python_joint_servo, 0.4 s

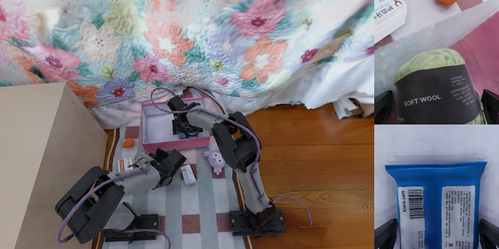R joints 34 125 89 -39 10 31, 402 8 30, 30 -1 -95, 4 -100 2, 80. L joints -43 82 26 -21 -40 -100, 234 159 48, 57 34 -75, 77 -54 34, 90. Camera -80 8 890, 51 0 -86, -4 -100 -2
right.servo_j([0.596, 2.190, 1.548, -0.675, 0.179, 0.536])
right.gripper.move(0.080)
left.servo_j([-0.753, 1.437, 0.462, -0.358, -0.693, -1.743])
left.gripper.move(0.090)

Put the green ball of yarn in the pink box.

right.servo_j([0.594, 2.196, 1.534, -0.611, 0.195, 0.539])
right.gripper.move(0.040)
left.servo_j([-0.735, 1.476, 0.441, -0.275, -0.684, -1.712])
